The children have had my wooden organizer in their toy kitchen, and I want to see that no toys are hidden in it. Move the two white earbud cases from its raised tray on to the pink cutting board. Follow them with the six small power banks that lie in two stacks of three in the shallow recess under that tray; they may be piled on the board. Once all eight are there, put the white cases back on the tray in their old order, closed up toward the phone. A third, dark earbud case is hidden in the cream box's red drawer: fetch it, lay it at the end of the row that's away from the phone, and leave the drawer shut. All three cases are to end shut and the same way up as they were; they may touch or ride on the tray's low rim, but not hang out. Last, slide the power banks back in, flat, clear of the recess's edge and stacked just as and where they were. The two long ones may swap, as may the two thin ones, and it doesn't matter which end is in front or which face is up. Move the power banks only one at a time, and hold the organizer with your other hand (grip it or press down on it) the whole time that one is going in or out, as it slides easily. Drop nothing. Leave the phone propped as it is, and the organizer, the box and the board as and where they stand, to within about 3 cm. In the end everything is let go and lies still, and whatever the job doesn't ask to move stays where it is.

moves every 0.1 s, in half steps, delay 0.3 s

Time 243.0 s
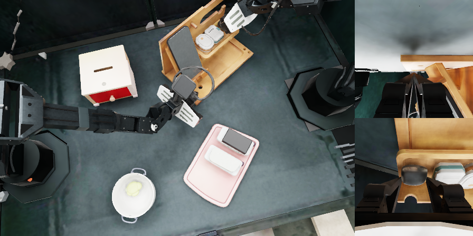C572 R533649377459582540429499430041 L511660321560548564427500569000

R500500500
hold
hold
R500500500500500500514
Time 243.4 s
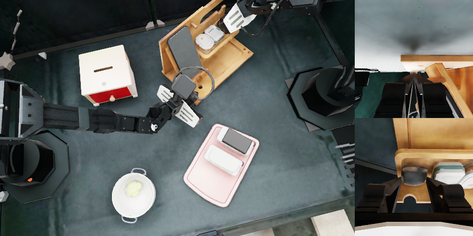C572 R533649377458582540429499429041 L511660321560548564427500569000

R500500500500500500506
R508482494
R514464487
R514448469
R514444454
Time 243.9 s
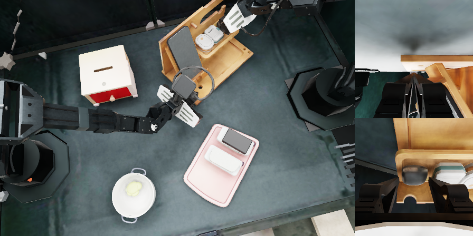C572 R533649377459582540429499429048 L511660321560548564427500569000

R499462432499498504508
R490484417500498502508
R486496418500496500505
R488500417500494498500
